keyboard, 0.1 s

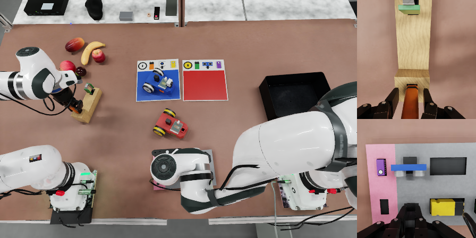R -49 858 52, 1 100 0, 100 -1 7, 16. L -532 833 371, -5 98 -17, 97 1 -24, 42. Camera 936, -2 93 36, 100 2 0

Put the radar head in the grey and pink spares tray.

R> x16
